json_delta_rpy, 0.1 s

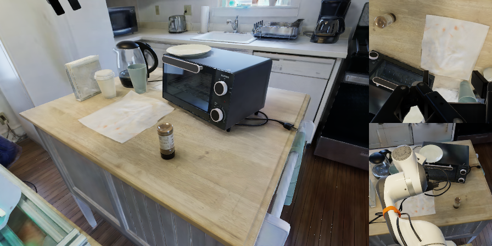R 349 0 381, 21 -13 -97, -7 99 -15, 65. Camera 10 -557 395, 71 46 -53, 53 -85 -4

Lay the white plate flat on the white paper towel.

{"arm": {"position": {"x": 9.5, "y": 0.7, "z": -3.1}, "rotation": {"roll": -1.7, "pitch": 0.3, "yaw": -0.2}, "grip": 0.28}}
